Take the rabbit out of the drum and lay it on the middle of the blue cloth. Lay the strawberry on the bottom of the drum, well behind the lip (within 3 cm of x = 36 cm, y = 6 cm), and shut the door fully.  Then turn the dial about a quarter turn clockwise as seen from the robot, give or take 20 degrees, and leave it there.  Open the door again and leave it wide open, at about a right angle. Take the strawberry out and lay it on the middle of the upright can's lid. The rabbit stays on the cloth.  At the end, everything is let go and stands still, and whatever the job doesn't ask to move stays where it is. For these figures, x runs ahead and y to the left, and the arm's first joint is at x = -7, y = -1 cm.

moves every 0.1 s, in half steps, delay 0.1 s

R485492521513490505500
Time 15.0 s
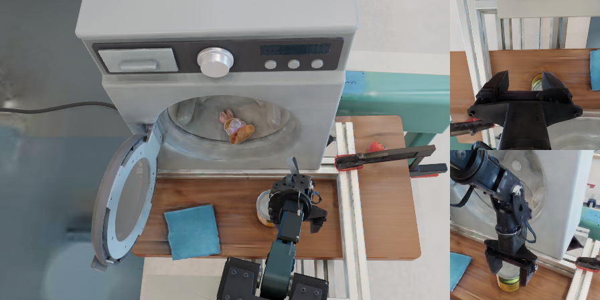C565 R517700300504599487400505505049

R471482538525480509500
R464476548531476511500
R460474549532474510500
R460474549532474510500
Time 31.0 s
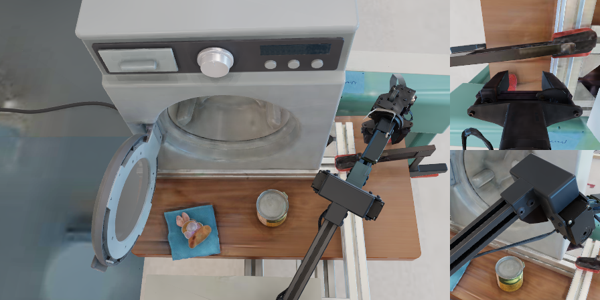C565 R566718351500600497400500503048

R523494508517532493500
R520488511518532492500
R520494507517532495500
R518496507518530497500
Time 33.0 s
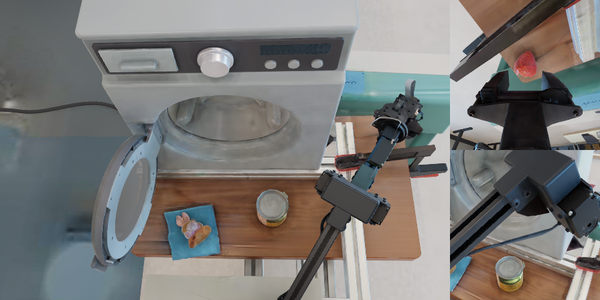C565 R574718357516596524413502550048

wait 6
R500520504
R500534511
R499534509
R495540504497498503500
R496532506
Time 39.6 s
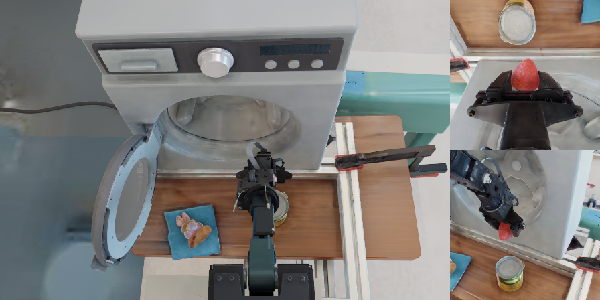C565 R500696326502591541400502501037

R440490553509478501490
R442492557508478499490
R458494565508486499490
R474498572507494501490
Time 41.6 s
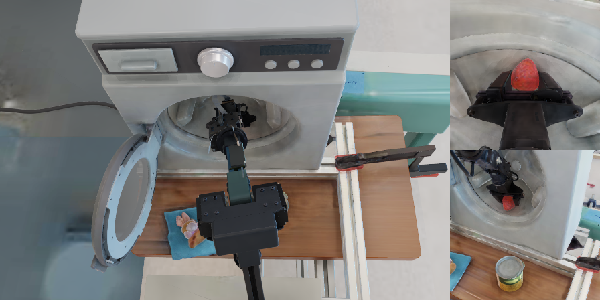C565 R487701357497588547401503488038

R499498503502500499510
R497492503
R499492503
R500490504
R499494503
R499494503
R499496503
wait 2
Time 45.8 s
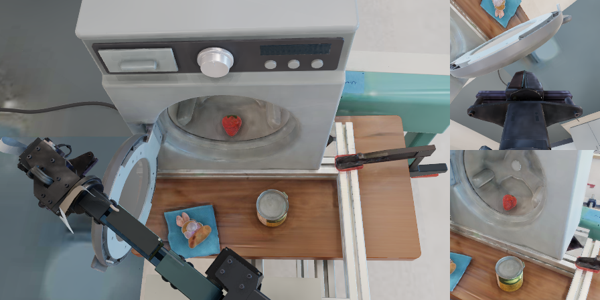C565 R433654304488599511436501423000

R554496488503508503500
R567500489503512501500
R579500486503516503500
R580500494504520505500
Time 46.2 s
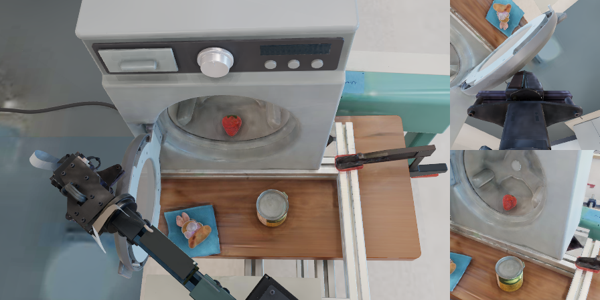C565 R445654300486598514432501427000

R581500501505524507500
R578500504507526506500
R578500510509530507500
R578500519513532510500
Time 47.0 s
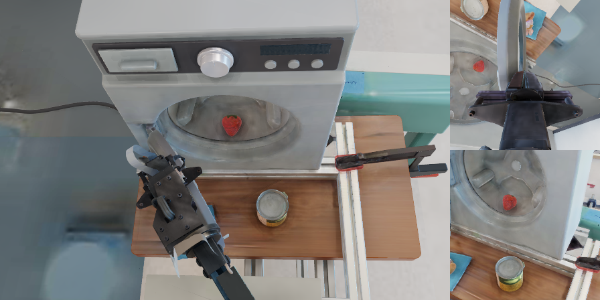C565 R470653305483593533412501453000

R559504538524532511500
R556506541528528510500
R550508542530526509500
R547512545529524507500
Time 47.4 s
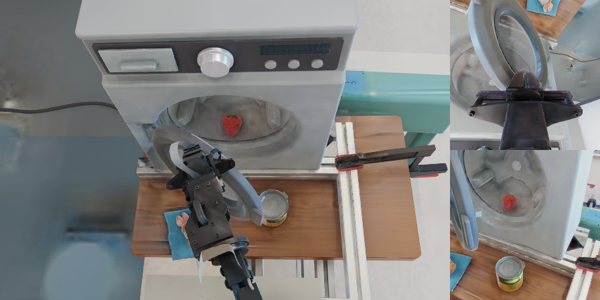C565 R478653313484584552405501469000

R544516547528522505500
R539514546528518505500
R532512541526514504500
R527514534519512503500
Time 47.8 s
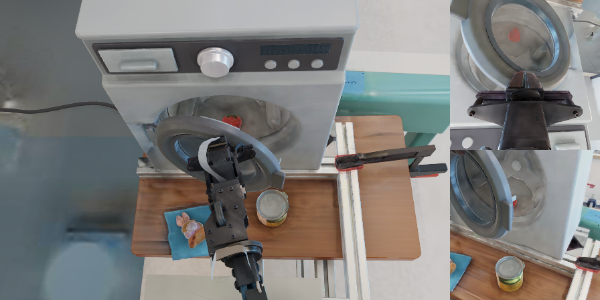C565 R485653322487568572402500482000

R518512527513508501500
R514510522509506501500
R510510519507504501500
R509508516506504500500
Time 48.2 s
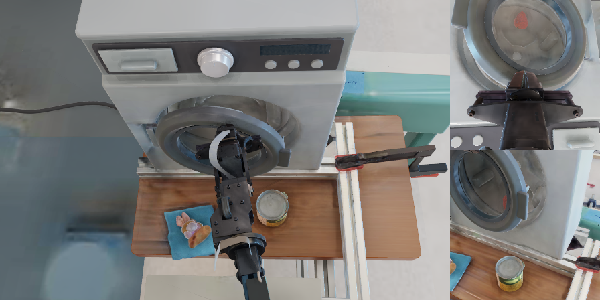C565 R488654329489559580401500487000

R508508514504504500500
R508508514504502500500
R508508514506502500500
R510508513506504500500
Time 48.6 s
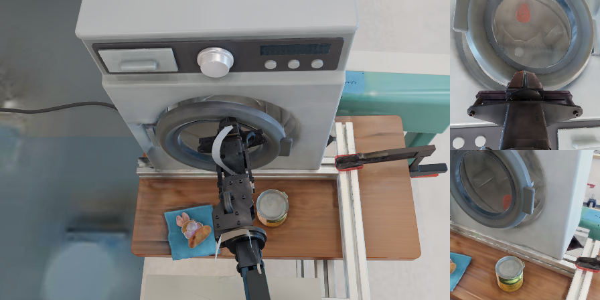C565 R489654331490555583401500488000

R506508508
R505508502
R505508502
R503508503
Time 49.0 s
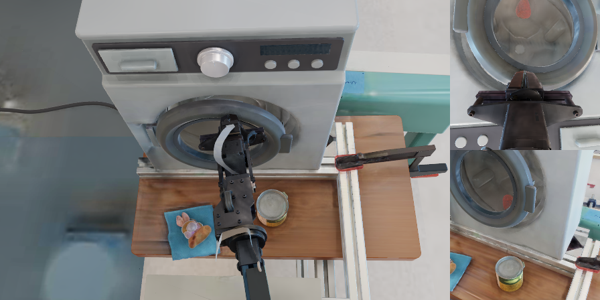C565 R489654332490553584401499489000

R503508503
R505508502
R505508502
R503508503
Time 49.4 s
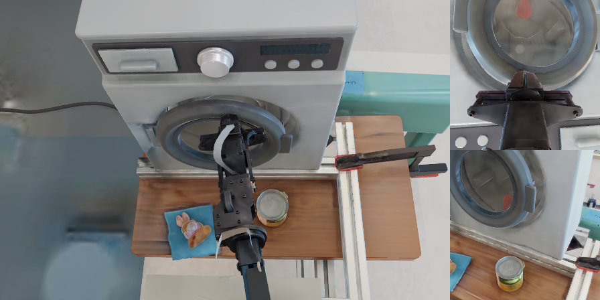C565 R489654332490553584401499489000

R503508503
R503508503
R503506503
R503508503
R503508503
R503508503
R502488495511492491514
R501468487526486485509
R497456482532486484512
R491452480533484482506
R487456486531486480511
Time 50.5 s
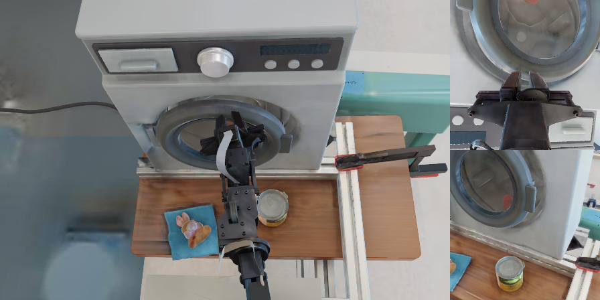C565 R490649331489540591403514482013

R489460489530490479507
R491460495529492475510
R488454498530494472507
R487454499529500471510
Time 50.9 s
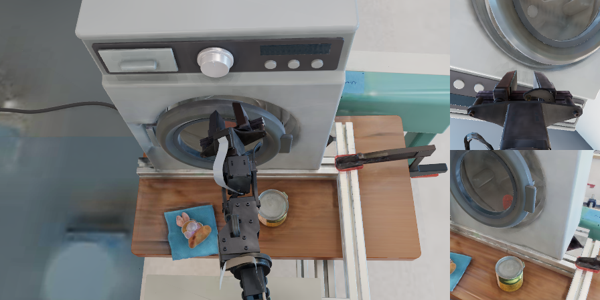C565 R490640330489522597407533482026

R485454500526504474507
R483454501522506469510
R479458502519504468507
R479456507515506470511
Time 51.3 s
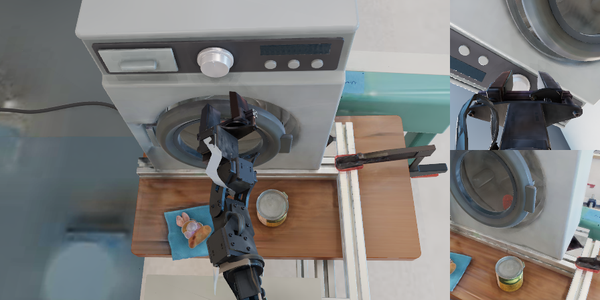C565 R489633330498508600417556493038

R482454510513510469508
R486468519507506480506
R491484525502502490500
R498492527501502493500
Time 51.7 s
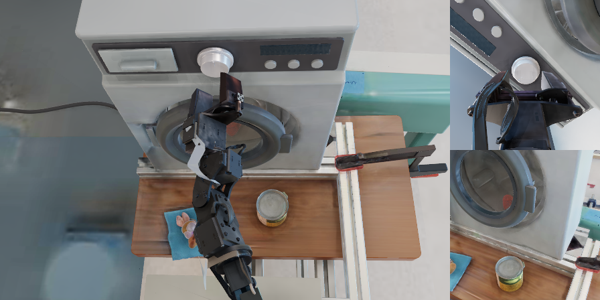C565 R487625333504500600428569503047

R500494520501502493500
R500496515
R499496513500500500500
R497498514
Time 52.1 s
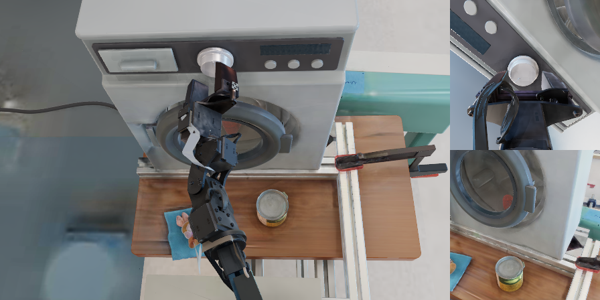C565 R486625336504501600429570503048

R500498515
R500496515
R501498513
R500498506501498502484
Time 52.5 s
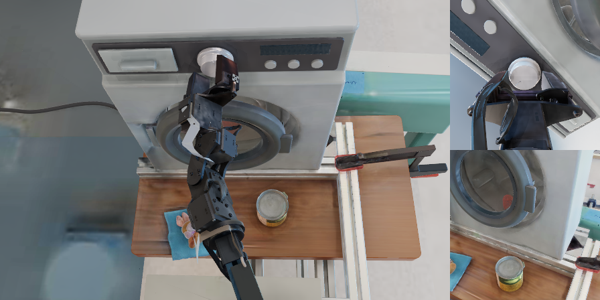C565 R486625339506500600429571504048

R498498501501496502484
R496498502500498500487
R498498501499498498487
R498498501499498498487
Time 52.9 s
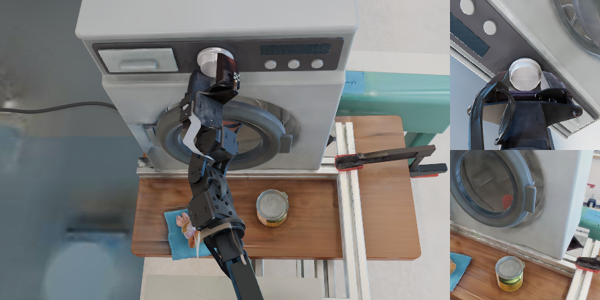C565 R486625339505500600428570504046

hold
hold
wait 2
R498500501501498528490
R498500501502500556490
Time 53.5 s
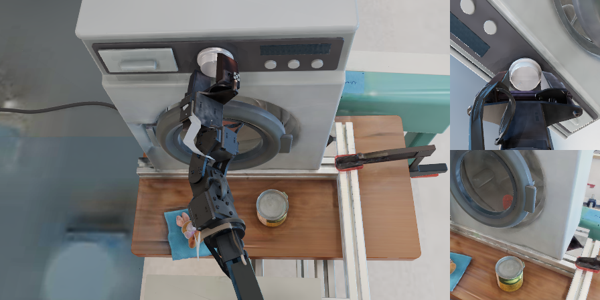C565 R486625339505500600424564504046

R498500501503500579490
R498500501505500595490
R497500499505500600490
R498498501504500598490
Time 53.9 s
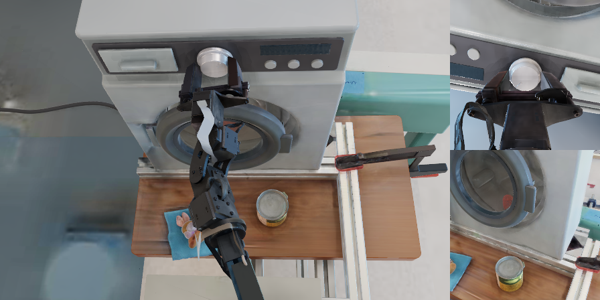C565 R486625339504501600400502504046

R500498500504502596490
R500500500504502596490
R498500501504502583490
R500500500504502566490
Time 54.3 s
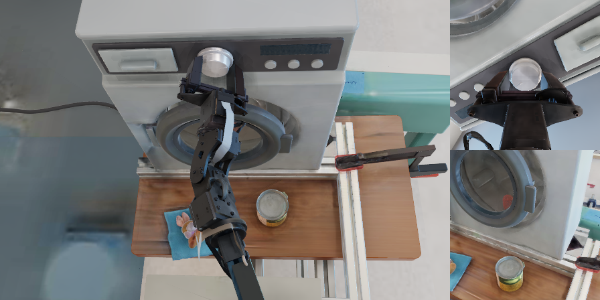C565 R486625339504501600416446504046

R500500500502502536514
R503500501502502510500
hold
hold
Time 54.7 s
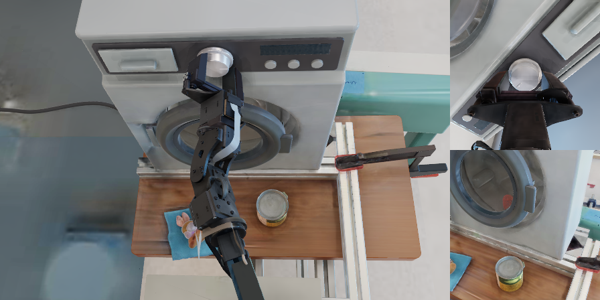C565 R486625340504501600431428503048

hold
hold
hold
hold
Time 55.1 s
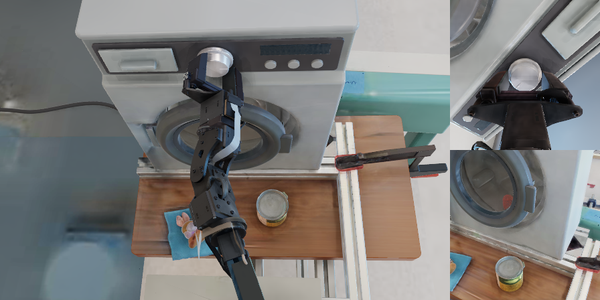C565 R486625340504500600431427503048

hold
hold
R500506470498496494500
R499512442498490490500
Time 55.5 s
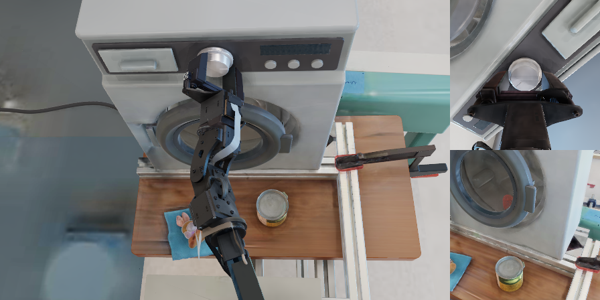C565 R487625339504500600431428503048

R499506446500490494500
R510514468493492483500
R521528483485492469500
R529536488482494467500
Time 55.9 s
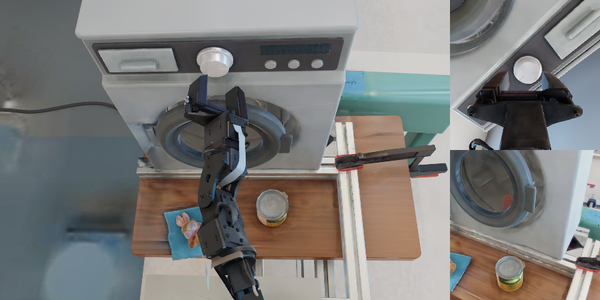C565 R487628332496506600421438501048

R533534490483496466500
R531536491482494468500
R529536492482492468500
R532540493480490467500
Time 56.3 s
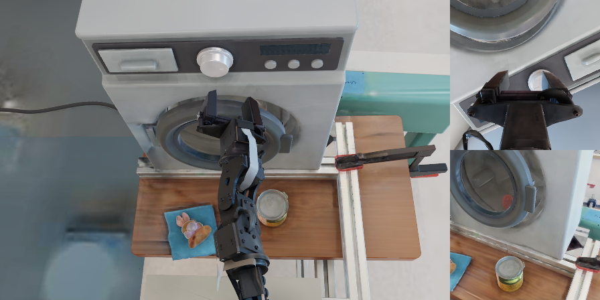C565 R492635330494519598409459502048

R532544493480488467500
R534544492480486469500
R534544492480486474500
R536538493481486475500
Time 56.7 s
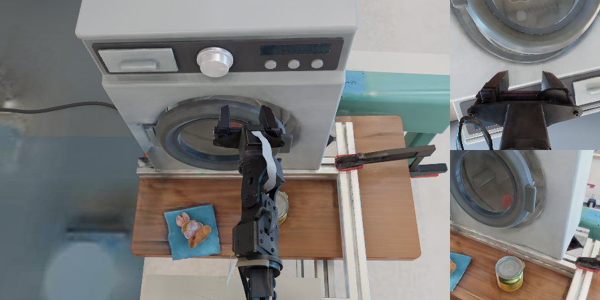C565 R497642329489533594402482495048

R534540494480482474500
R536540493483480475500
R538544493482478477500
R540548492481476482500
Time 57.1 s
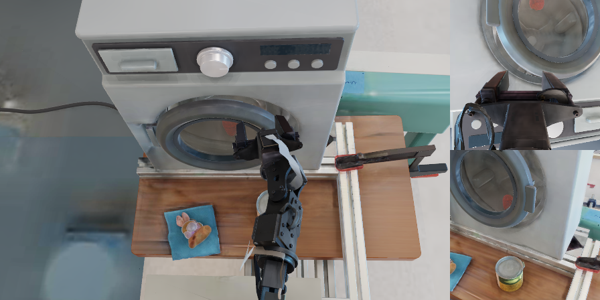C565 R502651327484547587402499482048

R540548492481472486500
R541546494484470492500
R543546493487468495500
R543548493491468499500
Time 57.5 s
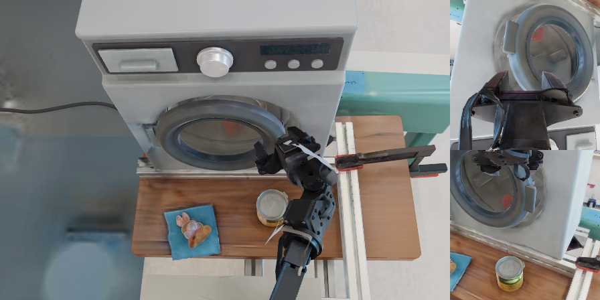C565 R508661325471560574409506459048

R541548494494468507500
R534550499499468513500
R526550506503468516500
R518530506503482512500
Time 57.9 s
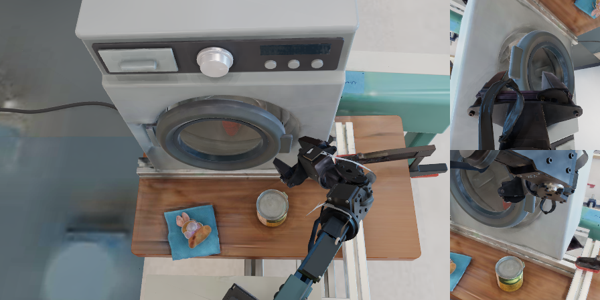C565 R514673324448561560425501434048

R498520516500496506500
R483514522503498503500
R479510522505494502500
R483510516503494501500
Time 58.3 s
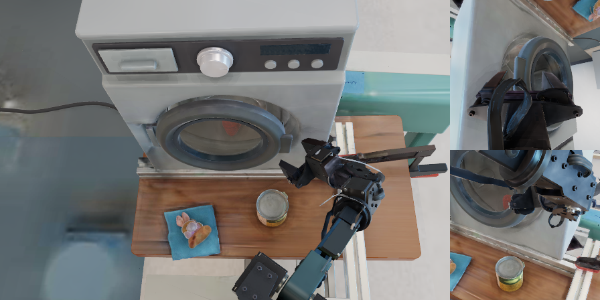C565 R515676326446559559425498434048

R485506515
R487504516
R487504516
R487504514
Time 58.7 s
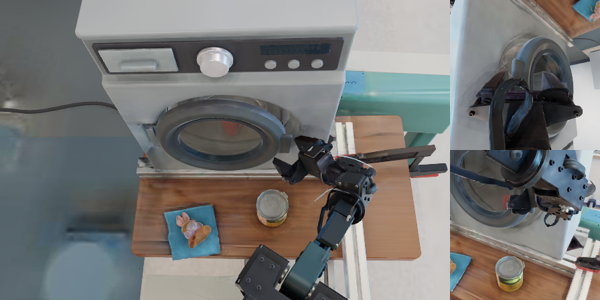C565 R512678328445559558426498433048

R488504514
R488504514
R490502513
R493500509
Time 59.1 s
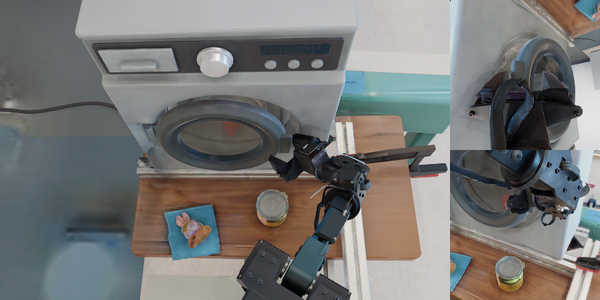C565 R511680330445559558426498433048

R496496506
R498496505
R498496505
R498496505
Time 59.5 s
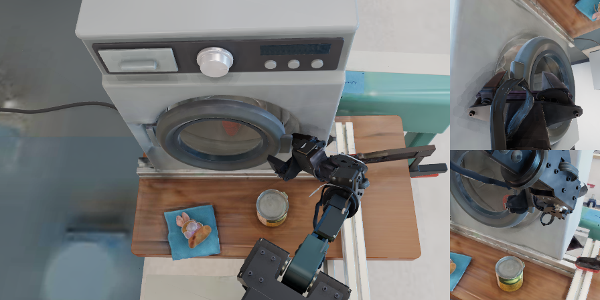C565 R510680330445559558426498432048

R499496503
hold
hold
hold
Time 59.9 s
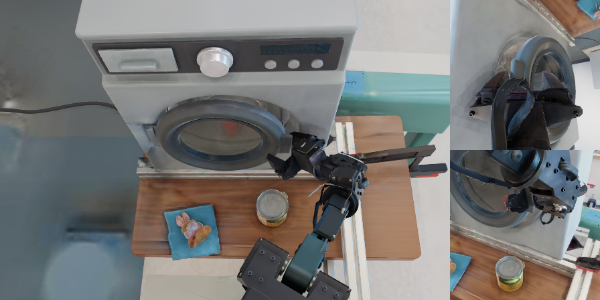C565 R510679330444559559426498432048

R497500477497504497500
R498500455491510495500
R492500434488512492500
R485498424485512491500
R485500433487510490500
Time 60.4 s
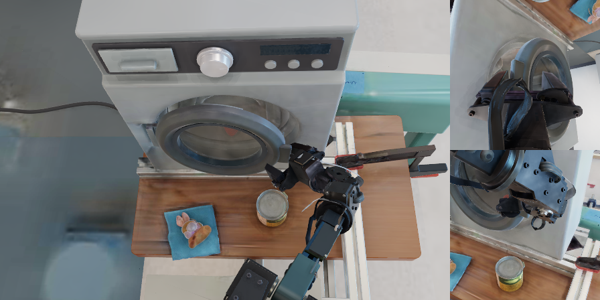C565 R509679323451563560422498437048

R480500437486512488500
R473502431482514488500
R468500433482510488500
R465500437482510488500
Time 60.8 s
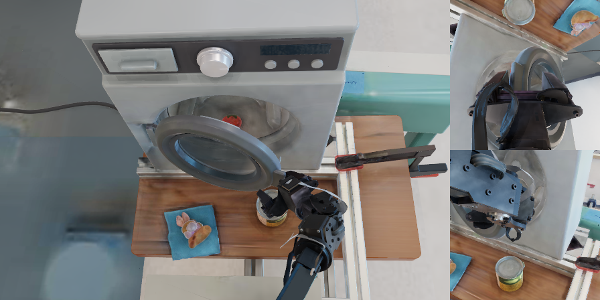C565 R505679309463574556415497447048

R463502438481512486500
R461502443484510487500
R461502449485508489500
R464502455487506490500
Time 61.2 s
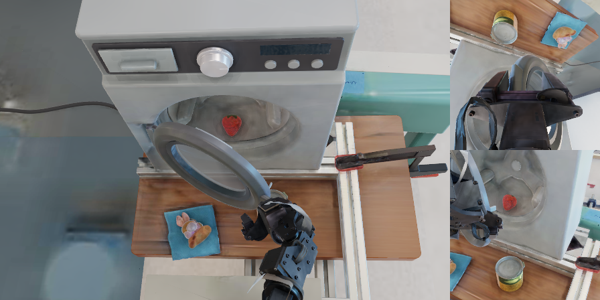C565 R499679299474584548409497458048

R465502458487504490500
R465502463488504492500
R464502465491502493500
R464500467491500493500
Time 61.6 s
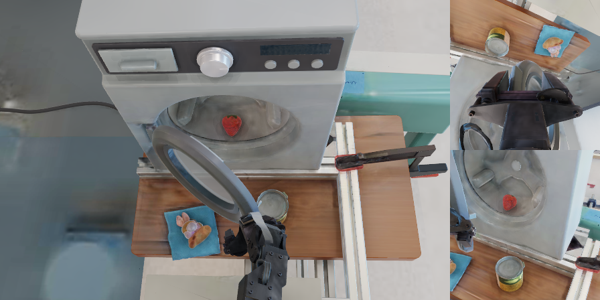C565 R494679293482588543406498465048

R463498470491500493500
R462498471491498495500
R460498471491498495500
R459502470491500493500
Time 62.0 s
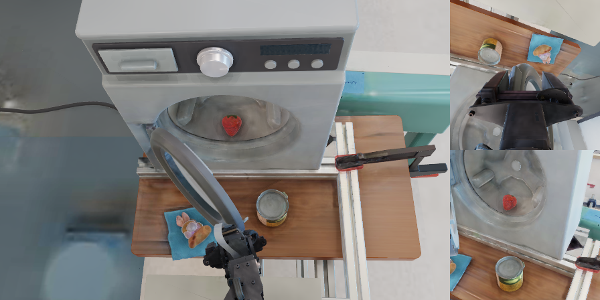C565 R487680287486592537405498470048

R456504468490498491500
R448502470491498493500
R441502468491502493500
R435502469490502491500
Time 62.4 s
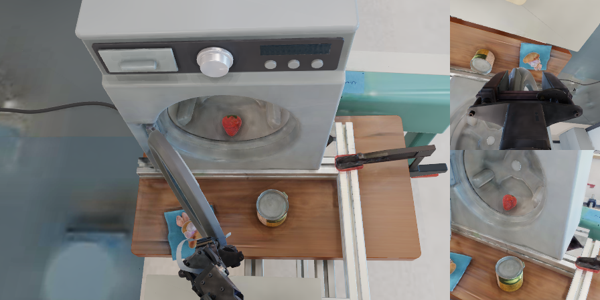C565 R476680281490595530403498477048

R429502469490502491500
R441502477492504492500
R440502482495506493500
R435502486496510495500
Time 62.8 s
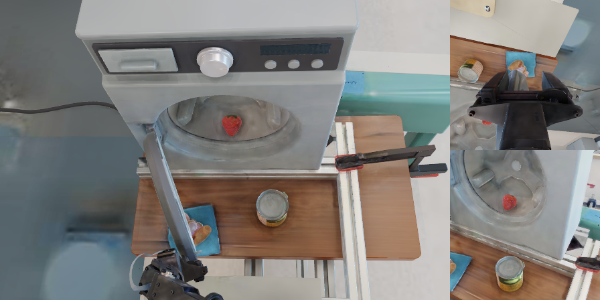C565 R463680276494597524401498483048

R434502487498508494500
R435502490498510494500
R441502494498510496500
R449504498499510498500
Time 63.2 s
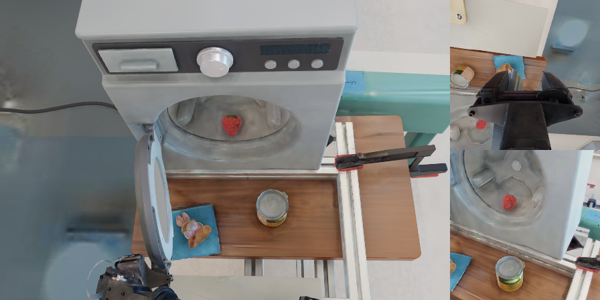C565 R451680274496598522401499489048

R460504497498510496500
R470504500498508496500
R475502502499506498500
R482502503501506497500
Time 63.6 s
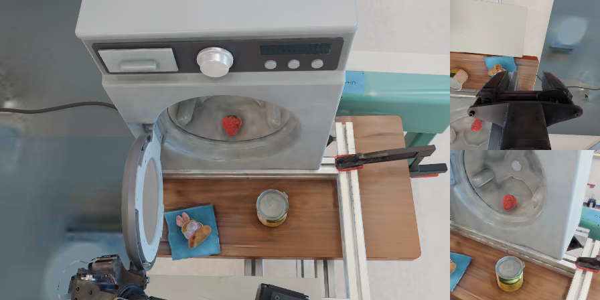C565 R443680274498598521400499494048

R486502502
R487500501501504497500
R487500501499506498500
R488502503
